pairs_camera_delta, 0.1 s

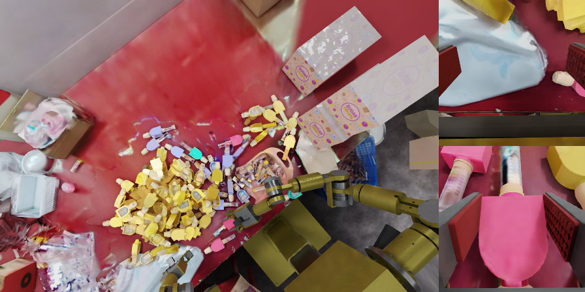R 41 393 1225, -56 50 66, -61 -79 8, 49. L -180 522 1130, 0 11 99, 76 -65 7, 83. Camera 1304, 0 -10 -100

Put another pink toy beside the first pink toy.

R: position x=+0 y=+1 z=+9 rotation rx=-0.1 ry=+0.0 rz=+0.1 grip=-11 | L: position x=+0 y=+0 z=+0 rotation rx=+0.0 ry=-0.1 rz=+0.0
